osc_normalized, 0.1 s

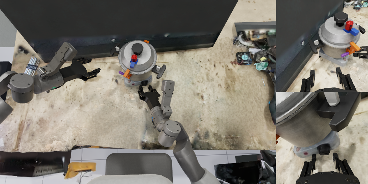R 460 -32 38, 85 29 -45, 11 -91 -39, 39. L 496 172 183, 56 -66 -50, -76 -65 0, 50. Camera 146 0 849, 34 0 -94, 0 -100 0

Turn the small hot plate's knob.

[-0.047, -0.019, 0.032, 0.000, 0.000, 0.000, -0.08, 0.000, 0.000, 0.000, 0.000, 0.000, 0.000, -0.35]
